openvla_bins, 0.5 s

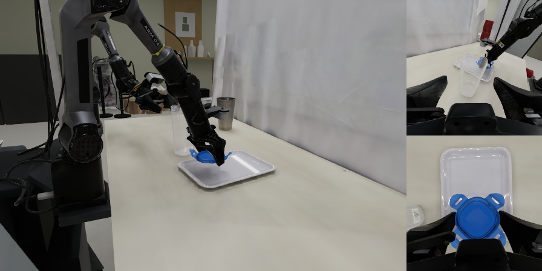R 23 56 726, 33 83 44, 49 25 -84, 88. L -127 -98 886, 79 48 -39, -51 15 -85, 99. Camera 323, 0 -96 -29

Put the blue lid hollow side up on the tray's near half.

128 128 128 128 128 128 213 126 135 140 142 150 132 255
